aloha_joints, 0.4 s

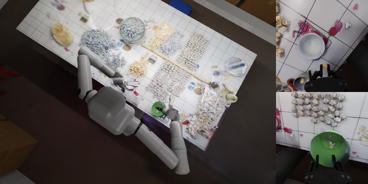R joints 51 101 -72 -133 138 54 -38, 208 -296 155, 0 23 -97, 9 -97 -23, 41. L joints -86 41 118 -130 -129 45 52, 203 99 70, -1 -9 -100, -82 -57 6, 14. Camera 110 -128 1303, 11 7 -99, 54 -84 0
[-1.507, 0.721, 2.059, -2.269, -2.252, 0.782, 0.904, 0.20, 0.894, 1.762, -1.260, -2.323, 2.405, 0.951, -0.656, 0.59]

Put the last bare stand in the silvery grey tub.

[-1.544, 0.995, 2.094, -2.311, -2.009, 0.948, 0.696, 0.00, 0.894, 1.762, -1.260, -2.323, 2.405, 0.951, -0.656, 0.60]
